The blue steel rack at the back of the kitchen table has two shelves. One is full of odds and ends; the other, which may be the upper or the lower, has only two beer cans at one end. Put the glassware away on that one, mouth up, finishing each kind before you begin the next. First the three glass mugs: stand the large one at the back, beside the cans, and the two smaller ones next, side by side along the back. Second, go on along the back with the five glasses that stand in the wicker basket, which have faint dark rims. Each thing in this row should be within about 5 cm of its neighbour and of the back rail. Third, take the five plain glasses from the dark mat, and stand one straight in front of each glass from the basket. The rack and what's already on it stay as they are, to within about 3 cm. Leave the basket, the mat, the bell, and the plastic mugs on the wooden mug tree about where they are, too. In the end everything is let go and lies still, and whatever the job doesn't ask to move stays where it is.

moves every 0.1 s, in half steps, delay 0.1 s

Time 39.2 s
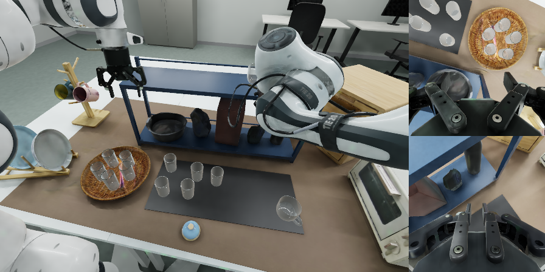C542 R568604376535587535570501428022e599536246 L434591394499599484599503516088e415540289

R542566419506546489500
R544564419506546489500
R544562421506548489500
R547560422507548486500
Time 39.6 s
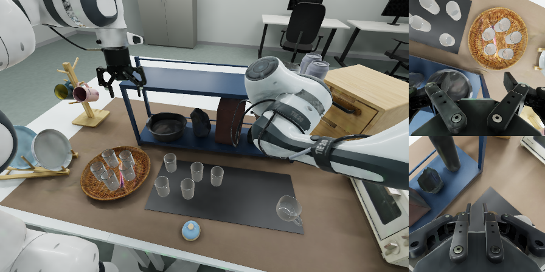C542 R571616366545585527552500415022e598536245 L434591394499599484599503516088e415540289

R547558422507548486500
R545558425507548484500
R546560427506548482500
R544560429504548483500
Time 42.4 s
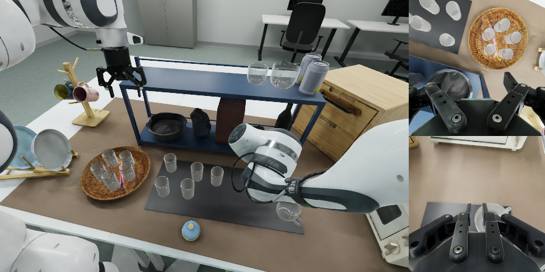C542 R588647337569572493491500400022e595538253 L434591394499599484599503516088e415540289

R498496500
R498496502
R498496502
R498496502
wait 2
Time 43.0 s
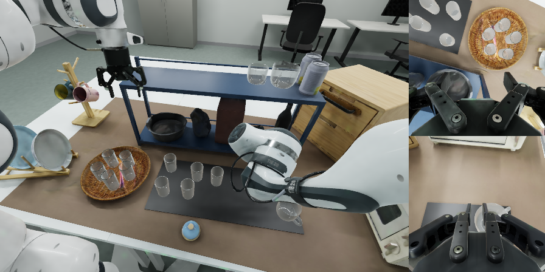C542 R587647337569572493490500400022e595538253 L434591394499599484599503516088e415540289

hold
hold
R500512500500498500512
R500526500500498500512
R502544500500498500510
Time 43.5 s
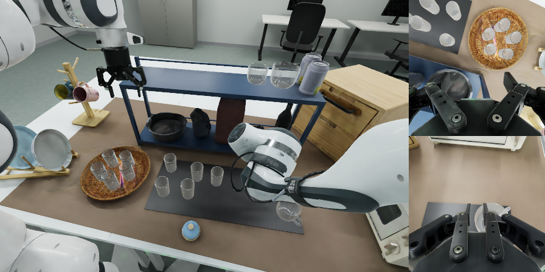C542 R587647337569572493491500400034e594538254 L434591394499599484599503516088e415540289

R502560502
R501558504
R501558506
R502554510
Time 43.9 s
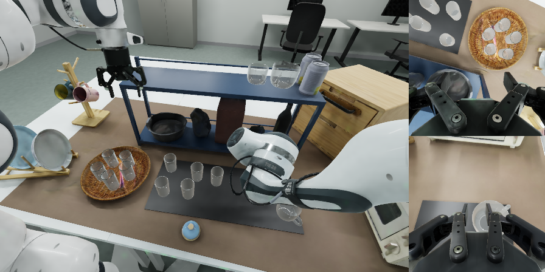C542 R587653335569571491489498401034e594539256 L434591394499599484599503516088e415540289

R503548512
R504544511
R504542511
R505540513504496501500
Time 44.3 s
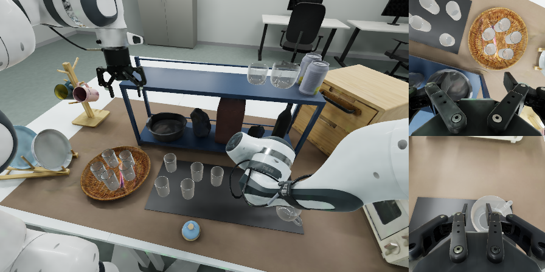C542 R587656335569571491489498401034e593539258 L434591394499599484599503516088e415540289

R507534513504496501500
R507532513504496501500
R507534513504496501500
R507530513504496501500
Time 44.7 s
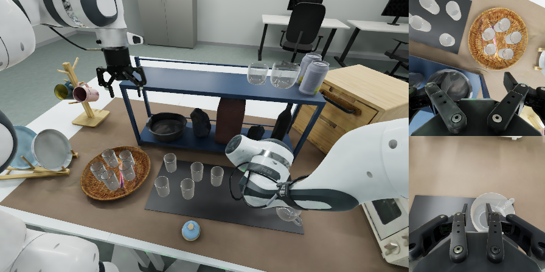C542 R586659335569571491489498401034e592540260 L434591394499599484599503516088e415540289

R506526511504496501500
R506522511504496501500
R507520513504496501500
R507518513506496501500
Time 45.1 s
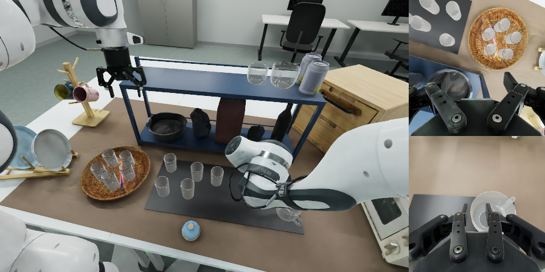C542 R586660336569571491489498401034e592540261 L434591394499599484599503516088e415540289

R507518513506496501500
R506516509
R505512505
R502506502
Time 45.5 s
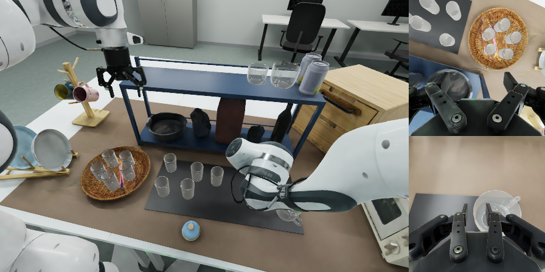C542 R587662337569572493490500400034e592540261 L434591394499599484599503516088e415540289

hold
hold
hold
hold
R500498500500500500466
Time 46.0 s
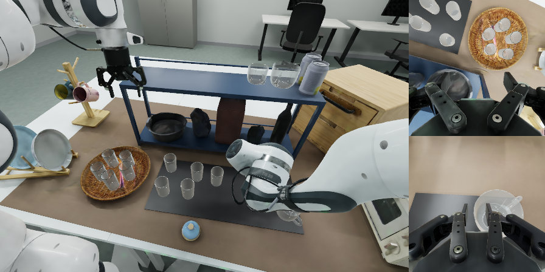C542 R587662337569572494491500400032e592540261 L434591394499599484599503516088e415540289

R500498500500500500466
R500498500500500500469
R500498500500500500485
R500498498498500500492
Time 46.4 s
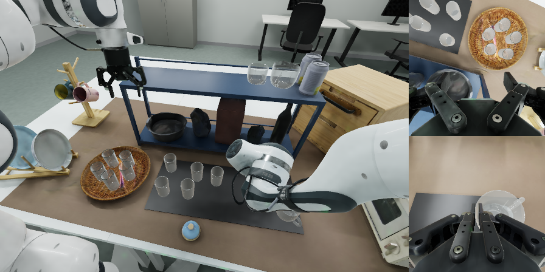C542 R587662337569572494491500400008e592540261 L434591394499599484599503516088e415540289

R500498498498500500492
R500498498498500500492
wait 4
R500482498
R500466498
R500440498
R500416498
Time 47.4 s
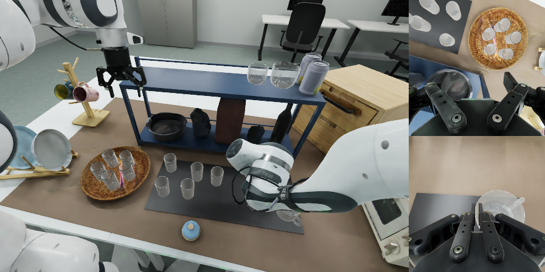C542 R587661337569572494491501400008e593540260 L434591394499599484599503516088e415540289

R502426498
R501446496
R501470494
R500484492
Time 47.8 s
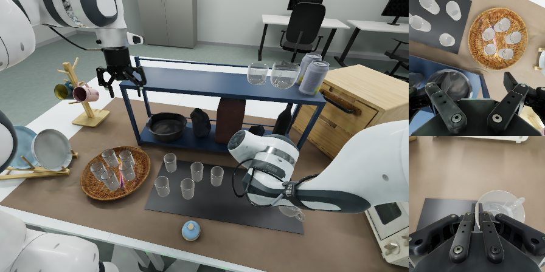C542 R587653338569573495491501400008e594539256 L434591394499599484599503516088e415540289

R500490492
R499490494
R498490498
R498492500
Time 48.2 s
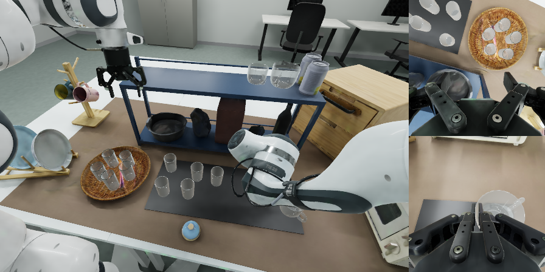C542 R587652337569572493491500400008e594538255 L434591394499599484599503516088e415540289

R498494502
hold
hold
hold
